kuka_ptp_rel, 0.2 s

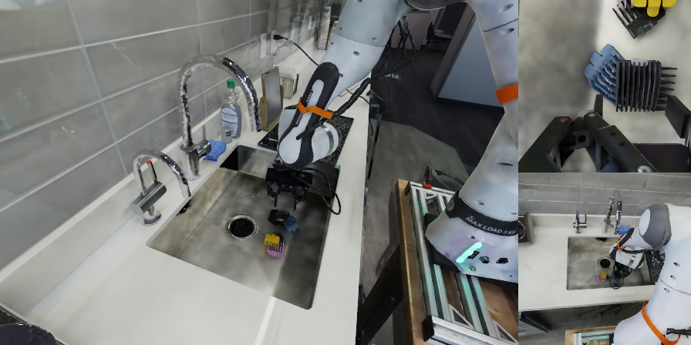R joints -12 38 4 -133 17 166 56, 454 -61 75, -7 12 -99, 99 14 -6, 63. Camera 337 568 688, 26 -75 -60, -93 -37 5

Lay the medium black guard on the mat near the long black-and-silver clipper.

PTP_REL {A1 0.00, A2 0.93, A3 0.15, A4 0.24, A5 0.15, A6 0.85, A7 -0.30}
GRIP(62.5)
